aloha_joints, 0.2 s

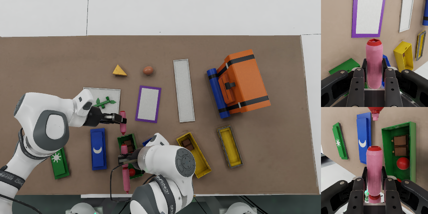R joints 21 7 32 -126 51 152 6, 341 141 140, -5 63 -78, 7 -77 -63, 26. L joints -8 1 -9 -128 -50 120 17, 483 158 140, -11 -65 -75, 3 -76 65, 26. Camera 450 -11 870, 12 1 -99, -1 -100 -1
[-0.139, 0.019, -0.150, -2.235, -0.865, 2.100, 0.296, 0.29, 0.364, 0.114, 0.551, -2.199, 0.885, 2.649, 0.109, 0.29]

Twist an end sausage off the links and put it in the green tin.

[-0.144, 0.037, -0.153, -2.207, -0.811, 2.098, 0.236, 0.00, 0.370, 0.131, 0.540, -2.183, 0.841, 2.648, 0.157, 0.00]
